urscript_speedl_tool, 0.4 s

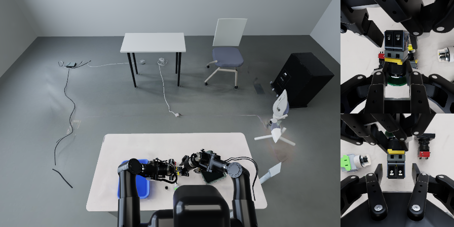R 75 1188 445, -43 90 8, 6 -6 100, 51. L 31 1192 445, 26 90 36, -1 37 -93, 29. Camera 1294, 0 78 62, 100 0 0

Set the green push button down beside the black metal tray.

speedl(in_tool([0.000, -0.001, 0.001, 0.00, 0.00, 0.00]), a=5) # right
rq_move(104) # right
speedl(in_tool([0.000, 0.000, 0.000, 0.00, 0.00, 0.00]), a=5) # left
rq_move(255) # left
